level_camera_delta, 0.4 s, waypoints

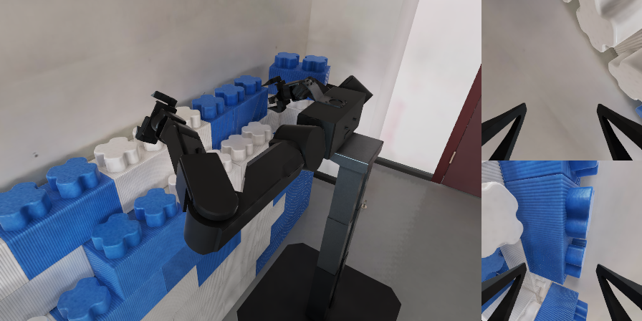R 116 550 1301, -74 39 54, -31 -92 25, 99. L -278 411 854, -61 6 79, -44 80 -40, 99. Camera 1640, 0 56 83, 100 0 0

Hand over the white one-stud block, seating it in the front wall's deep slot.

R500500500500500500500 L515492562453537522500
